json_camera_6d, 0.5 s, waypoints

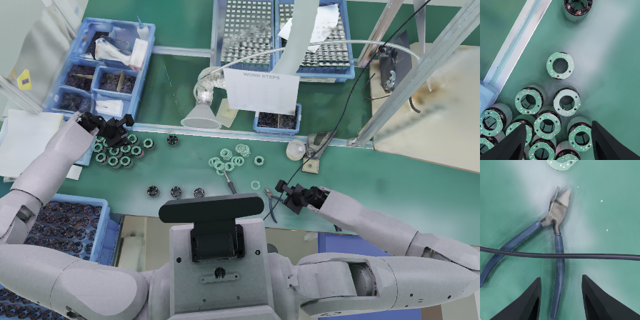R 193 163 1272, -37 13 92, 51 -80 32, 36. L -467 -91 1264, 34 18 92, 43 85 -32, 55. Camera 1306, -1 -35 -94
{"right": {"position": [0.193, 0.163, 1.272], "rotation": [-0.775, -0.586, -0.235, 0.509, -0.800, 0.318], "gripper": 0.036}, "left": {"position": [-0.467, -0.091, 1.264], "rotation": [0.838, -0.503, -0.210, 0.428, 0.845, -0.320], "gripper": 0.055}}

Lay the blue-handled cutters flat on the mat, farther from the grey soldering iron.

{"right": {"position": [0.181, 0.174, 1.313], "rotation": [-0.786, -0.573, -0.232, 0.494, -0.808, 0.322], "gripper": 0.035}, "left": {"position": [-0.467, -0.091, 1.264], "rotation": [0.838, -0.503, -0.210, 0.428, 0.845, -0.320], "gripper": 0.056}}
